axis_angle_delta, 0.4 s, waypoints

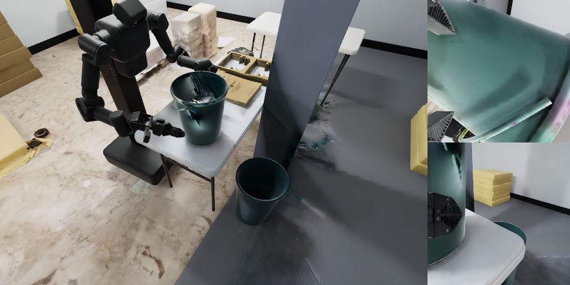R 498 -232 152, 76 47 -45, -32 -33 -89, 0. L 441 59 199, 34 -94 -2, -83 -31 47, 108. Camera 1067 -845 1010, -34 57 -75, 86 51 -1

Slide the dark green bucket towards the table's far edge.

right position: -0.6 3.7 1.8; rotation: 0.40 -0.42 0.81 4.9
left position: 0.2 0.0 0.0; rotation: 0.67 -0.44 0.60 0.3
